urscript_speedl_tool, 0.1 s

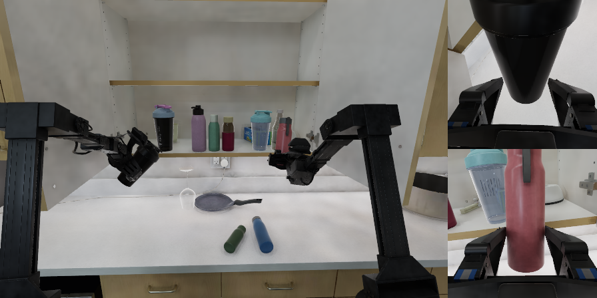R 239 256 920, 2 -16 99, 100 9 0, 56. L -368 321 866, -8 66 75, 76 53 -38, 68. Camera 627, 0 25 97, 100 0 0

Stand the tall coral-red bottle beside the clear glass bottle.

speedl(in_tool([0.055, 0.081, 0.065, -0.15, 0.34, -0.18]), a=5) # right
rq_move(106) # right
speedl(in_tool([0.060, -0.020, -0.014, 0.12, 0.23, -0.69]), a=5) # left
rq_move(79) # left
